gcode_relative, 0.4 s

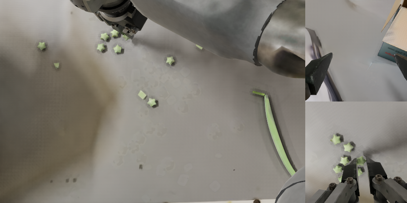R 451 -80 27, 0 0 -100, -46 -89 1, 15. L 289 580 254, 71 -39 -59, -47 -88 1, 88. Camera 146 -197 857, 21 8 -97, 3 -100 -8

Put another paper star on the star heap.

T1 G91 G1 X0.4 Y1.5 Z-6.6 A0.0 B-0.2 C-0.1 S18.4
